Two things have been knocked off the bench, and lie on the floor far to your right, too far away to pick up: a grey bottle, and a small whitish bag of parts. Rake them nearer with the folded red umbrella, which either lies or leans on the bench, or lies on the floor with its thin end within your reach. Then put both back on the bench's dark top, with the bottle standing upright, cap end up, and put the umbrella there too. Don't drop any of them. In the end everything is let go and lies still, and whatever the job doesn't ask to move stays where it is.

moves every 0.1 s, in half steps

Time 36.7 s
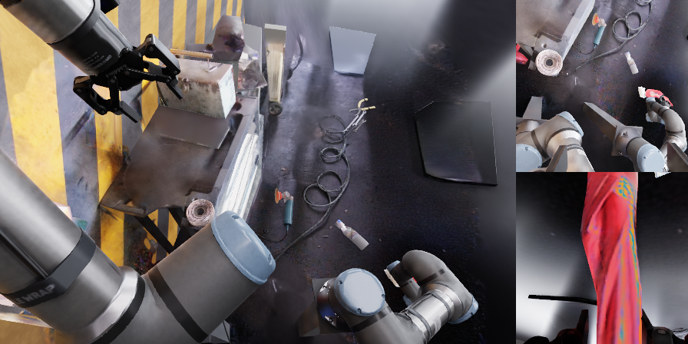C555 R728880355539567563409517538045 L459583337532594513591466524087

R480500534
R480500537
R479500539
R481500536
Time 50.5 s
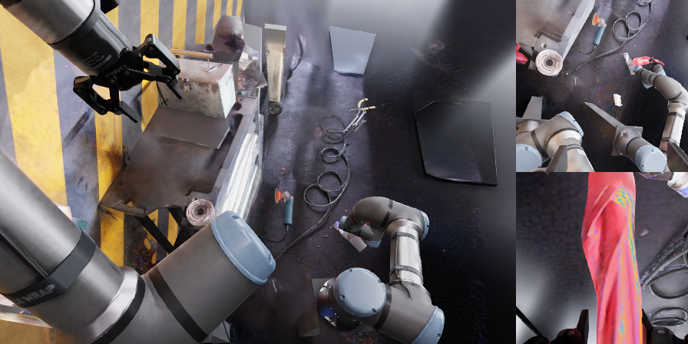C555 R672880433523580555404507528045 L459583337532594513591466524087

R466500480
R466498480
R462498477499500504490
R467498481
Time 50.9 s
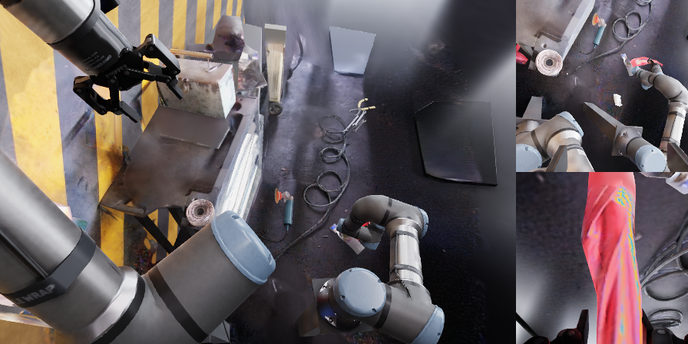C555 R667880430522581555404506528045 L459583337532594513591466524087

R467500481
R467500478
R463500476499500504490
R470500480
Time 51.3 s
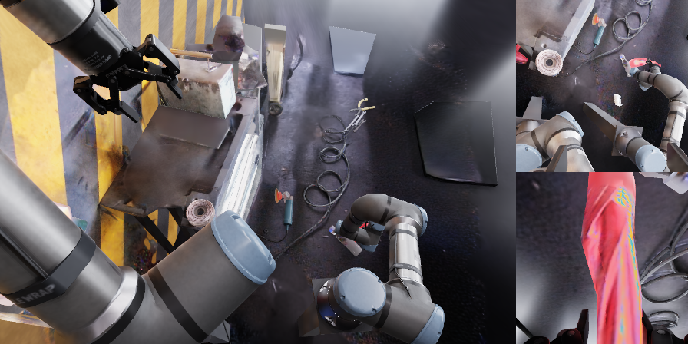C555 R664880428521581555404505528045 L459583337532594513591466524087

R467500478
R466500475
R463500473498498503490
R468500476
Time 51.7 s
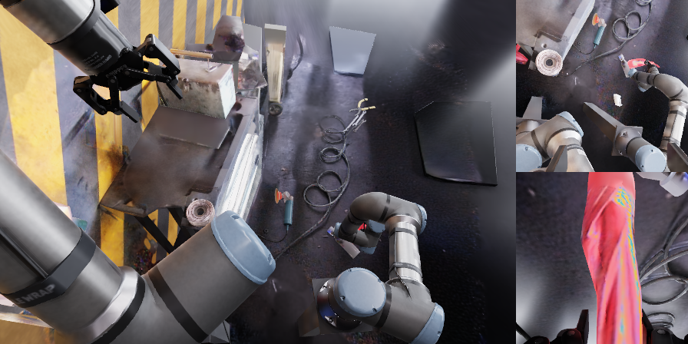C555 R660880425520581555404504528045 L459583337532594513591466524087

R469502475498500503490
R469500475
R467500473499500504490
R472500477
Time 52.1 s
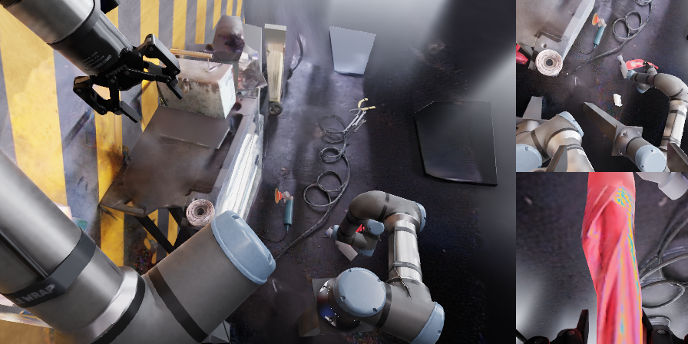C555 R656880421519582554404503528045 L459583337532594513591466524087

R470500473
R468502472499500504490
R468500469
R472500474
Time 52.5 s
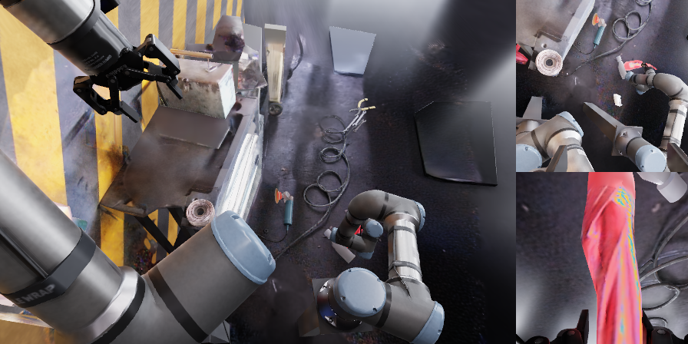C555 R653880418517582554404502528045 L459583337532594513591466524087

R470502473498500503490
R469502470
R468500469499500504490
R473502472
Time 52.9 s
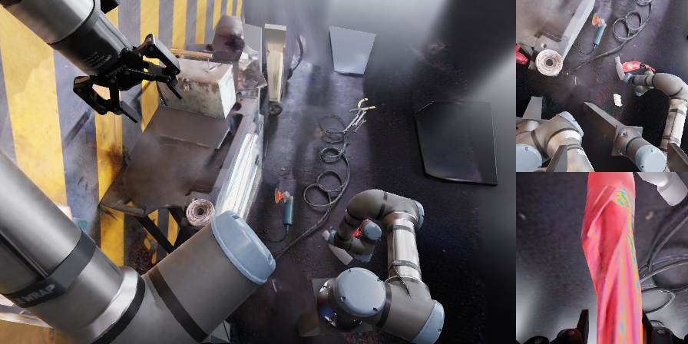C555 R649880414516583554404501528045 L459583337532594513591466524087

R473500472
R470500473499500504490
R468502469
R471502471
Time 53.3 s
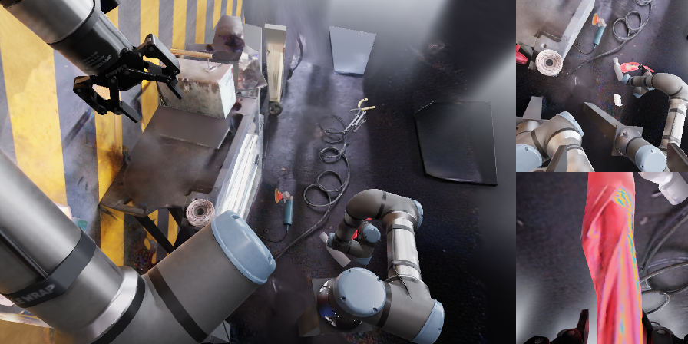C555 R646880411515583554404499529045 L459583337532594513591466524087

R471502471498500503490
R469502470
R467502466497500505490
R471502471
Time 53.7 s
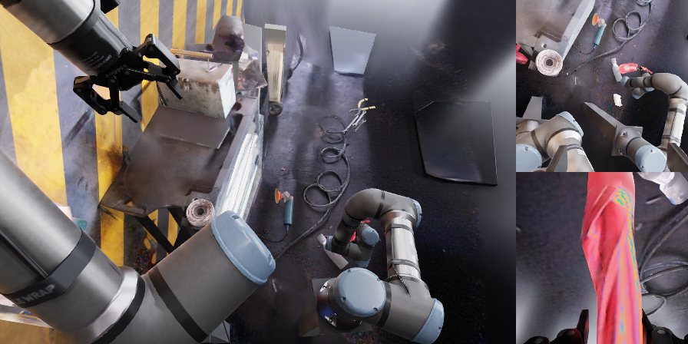C555 R643880408514584553404498529045 L459583337532594513591466524087

R469502470
R469502470
R466502468499500504490
R473502472
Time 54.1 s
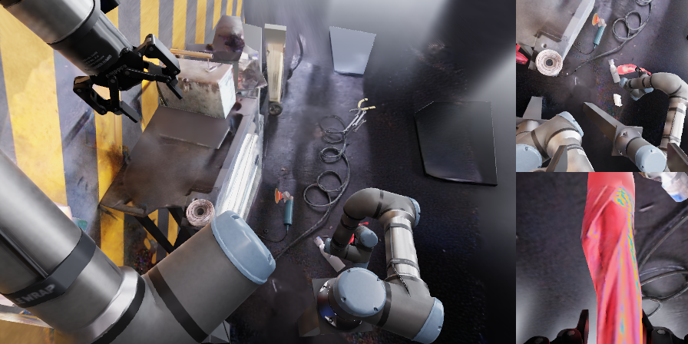C555 R640880405513584553404497529045 L459583337532594513591466524087

R471504468
R470504466498500503490
R465504462
R470506466498498503490
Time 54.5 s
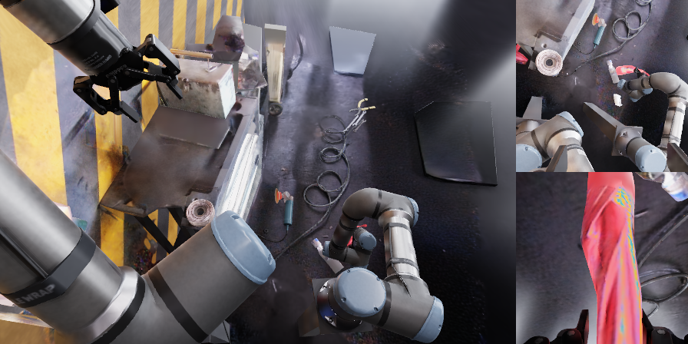C555 R636880401512584552404496529045 L459583337532594513591466524087

R470504466498500503490
R470504466499500504490
R467504463
R471504468
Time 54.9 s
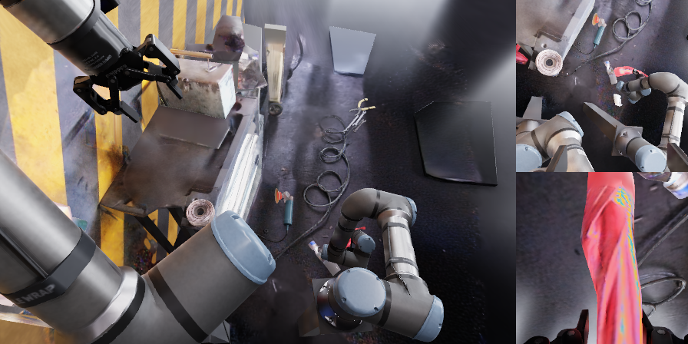C555 R633880397511584552404495529045 L459583337532594513591466524087

R467506466497500505490
R467506466
R467504463
R471504468
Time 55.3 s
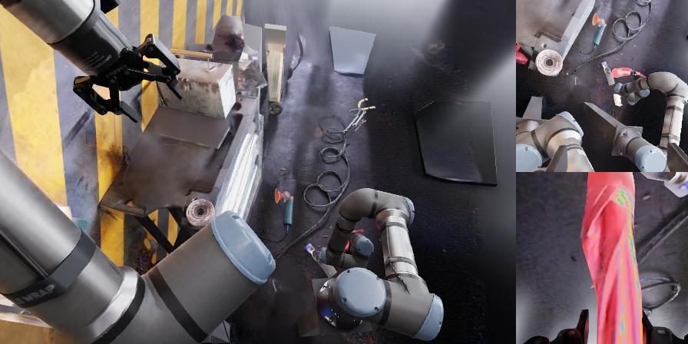C555 R630880394510585552404494529045 L459583337532594513591466524087

R472504467498500503490
R470504466
R468504465499500504490
R471504468
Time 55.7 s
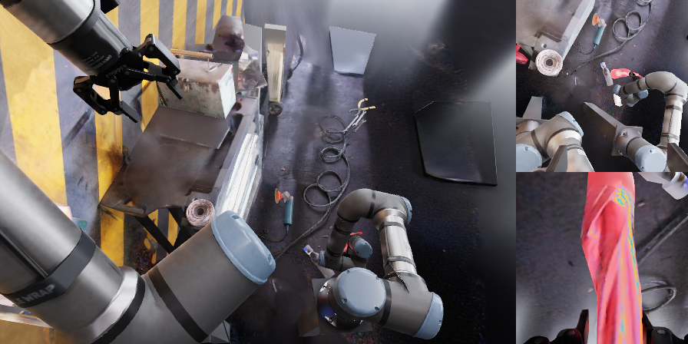C555 R627880390509585552405493529045 L459583337532594513591466524087

R470504466498500503490
R467504466497500505490
R471504468
R471504468
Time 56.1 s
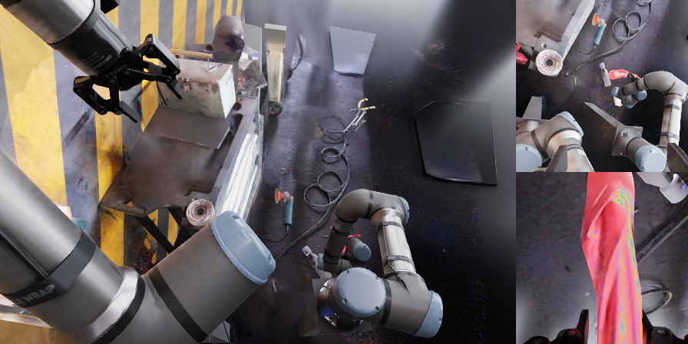C555 R623880387508586551405492529045 L459583337532594513591466524087

R471502468
R478454478501498498490
R487406487502498497490
R494362494504500493490
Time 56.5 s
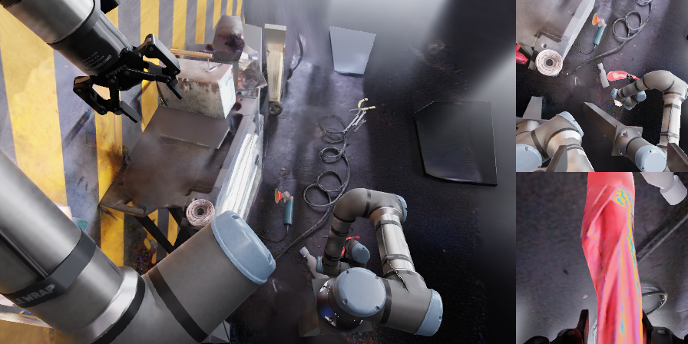C555 R621876384508586551405492529045 L459583337532594513591466524087

R499330504507500493490
R501362506506500494490
R501402503
R501444503
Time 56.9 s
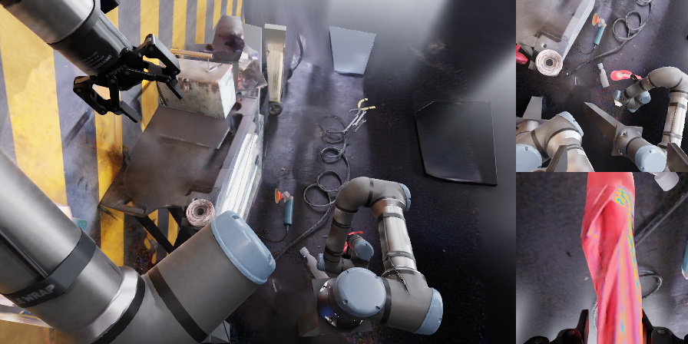C555 R621859385510584553404493529045 L459583337532594513591466524087

R500472500
R500488500
R500494500
hold
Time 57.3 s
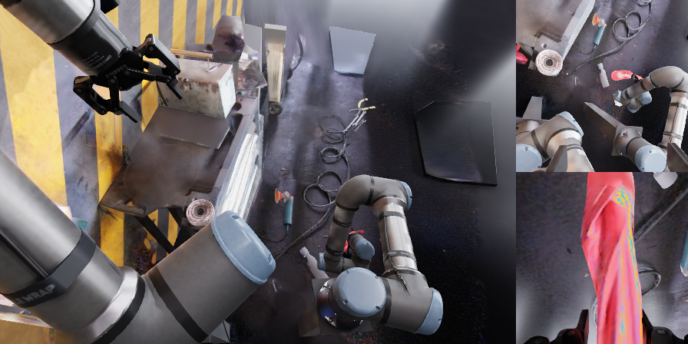C555 R621857385510584553404493528045 L459583337532594513591466524087

hold
hold
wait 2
R499454502497514501490
R499404504494528501490
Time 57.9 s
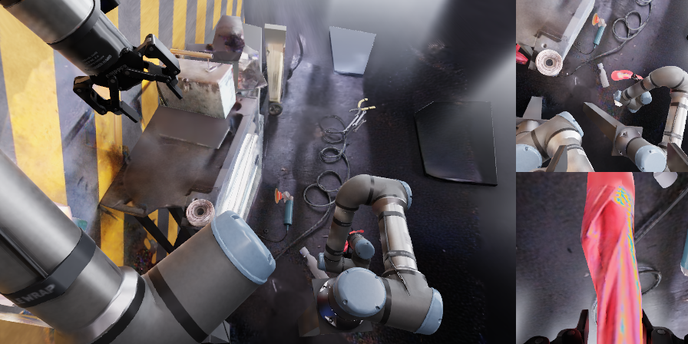C555 R621855385511584553405494530045 L459583337532594513591466524087

R495362511488540504490
R492334519483550508490
R486330524474552514490
R484332528469554518490
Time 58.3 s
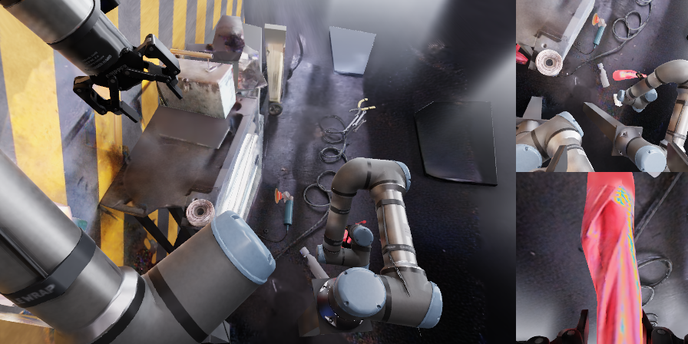C555 R620837387517588545412493547045 L459583337532594513591466524087

R479344524463550523490
R476356522461548527490
R473366518457544532490
R470372516456542533490
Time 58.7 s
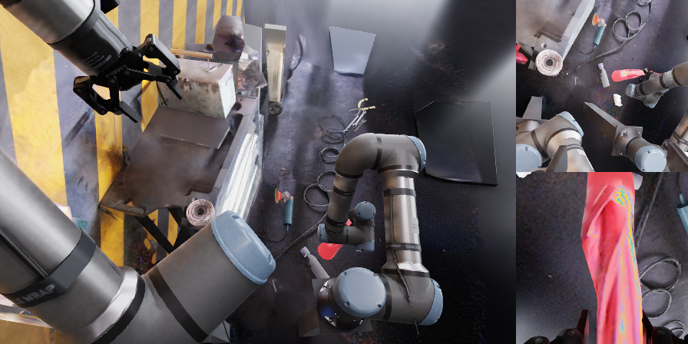C555 R618822391516594529423493563045 L459583337532594513591466524087

R467376514456540538490
R465376513457540539490
R461378512460540543490
R457378514461540544490
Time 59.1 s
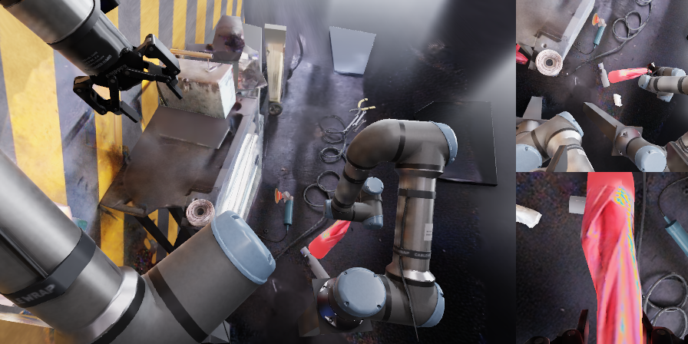C555 R613806393502600508437495577045 L459583337532594513591466524087

R455378513465540546490
R452378514466540547490
R448378513468540548490
R445380514470540549490
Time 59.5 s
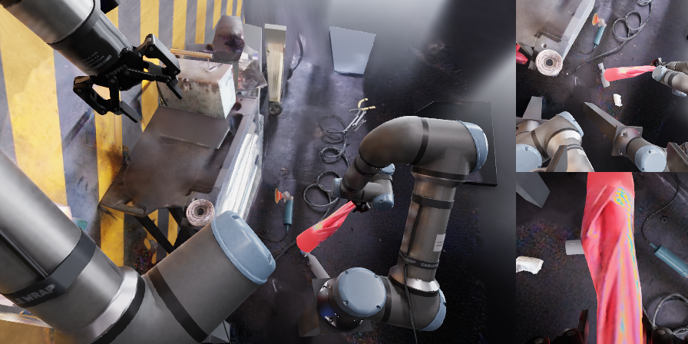C555 R608792395482598495451496587045 L459583337532594513591466524087

R442380514473540552490
R441380513475540553490
R436380513477540552490
R433380513479540553490
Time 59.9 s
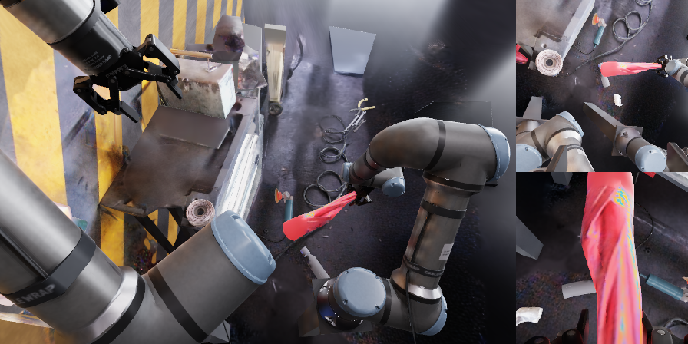C555 R601780396463592489465497594045 L459583337532594513591466524087

R431382514481540554490
R429382513484540557490
R422378513487542556490
R417374512488544554490
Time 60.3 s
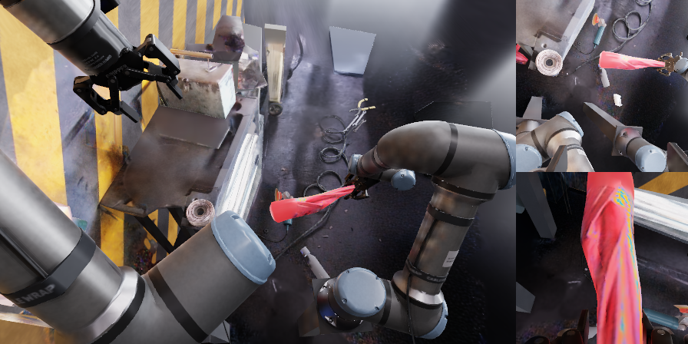C555 R592764398439579491484498599045 L459583337532594513591466524087

R406364512493548546490
R392356510493552539490
R415386506497542527490
R406382505499544519490
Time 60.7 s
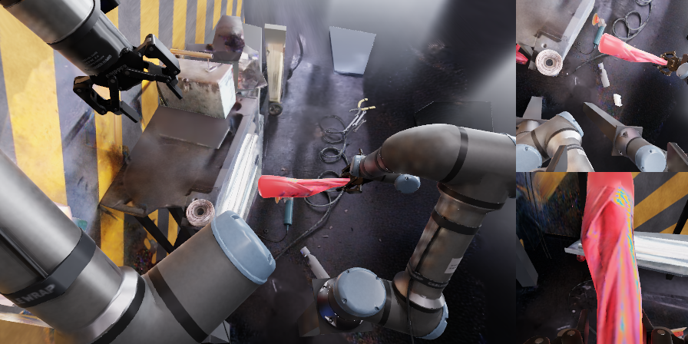C555 R580748399427568503504500600045 L459583337532594513591466524087

R400378503500544514490
R384368502501550510490
R406394500500540507490
R397390499499542504490
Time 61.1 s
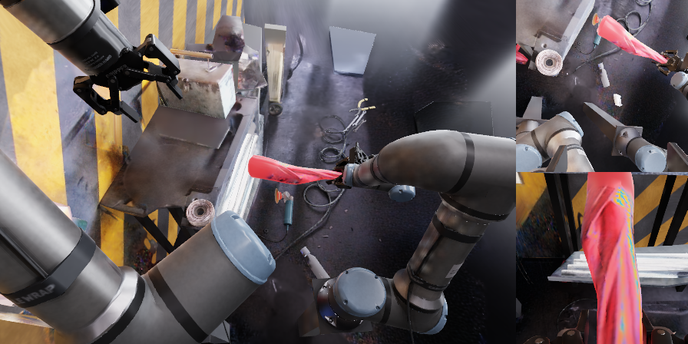C555 R568734400426565517522500597045 L459583337532594513591466524087

R390388496501542503490
R375378496501548503490
R400402496501538503490
R393398494501540503490
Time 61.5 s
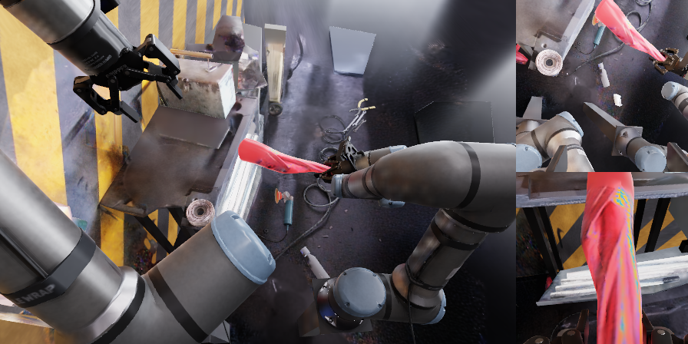C555 R557723400429565528537500593045 L459583337532594513591466524087

R385394493501542503490
R371386491501546503490
R358378490501550503490
R388404491501538503490
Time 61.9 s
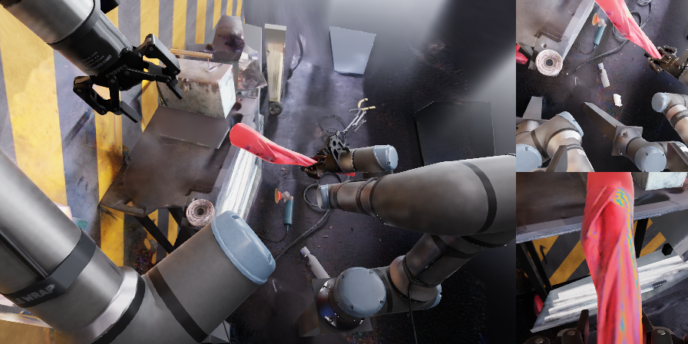C555 R541709399437565542555500584045 L459583337532594513591466524087

R384404490501538503490
R378402488501540503490
R365396487502540501490
R351388485502540501490
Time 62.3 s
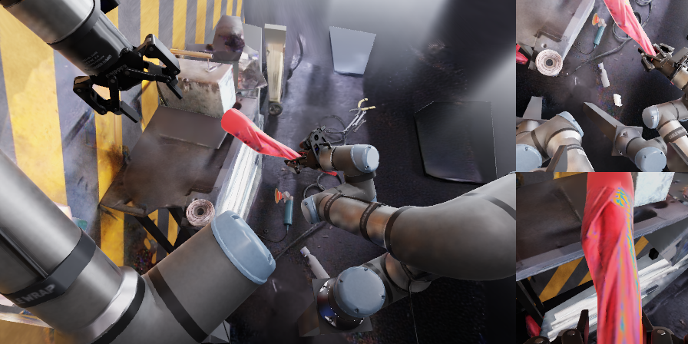C555 R526697398444565552568500574045 L459583337532594513591466524087

R385412486502530501490
R379412484501524503490
R371408484501520503490
R356402481501516503490
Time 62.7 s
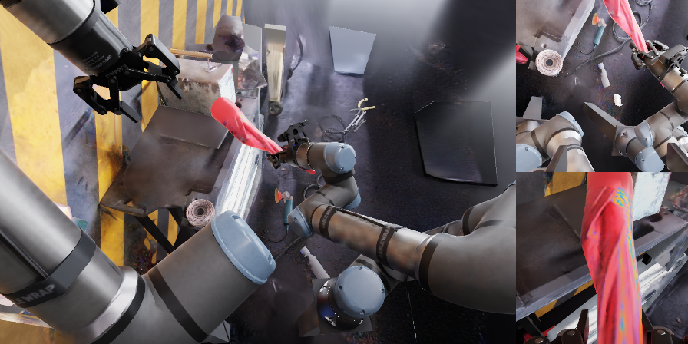C555 R513688396450565557575500566044 L459583337532594513591466524087

R385420486502512501490
R377416483502512501490
R412440487500508500490
R439456491
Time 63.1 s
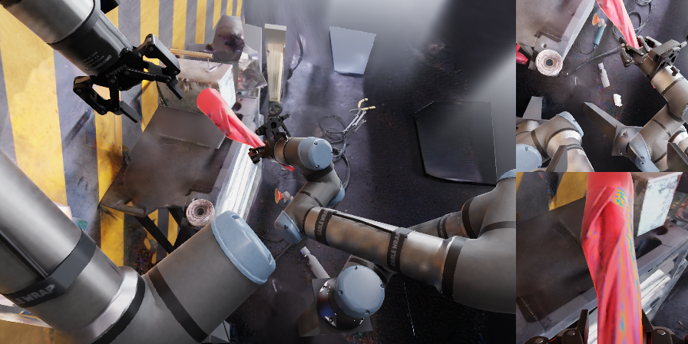C555 R497677394453564560579500562044 L459583337532594513591466524087

R463474494
R482486498
R491492499
R496496499
